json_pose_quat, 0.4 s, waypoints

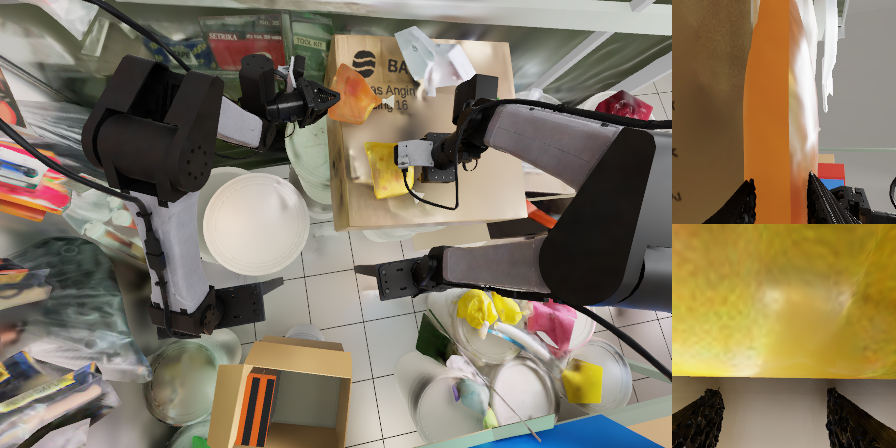R 249 -285 4, 12 2 -99, 98 -13 11, 52. L 428 -93 37, 21 -95 -21, -11 -24 97, 23. Camera 57 1 564, 15 -10 -98, -15 -99 7
{"right": {"position": [0.249, -0.285, 0.004], "rotation": [0.030, 0.751, 0.658, 0.052], "gripper": 0.052}, "left": {"position": [0.428, -0.093, 0.037], "rotation": [0.617, 0.778, 0.024, 0.117], "gripper": 0.023}}

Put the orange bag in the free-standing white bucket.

{"right": {"position": [0.249, -0.272, 0.004], "rotation": [0.025, 0.762, 0.646, 0.052]}, "left": {"position": [0.430, -0.092, 0.038], "rotation": [0.613, 0.781, 0.032, 0.118], "gripper": 0.000}}
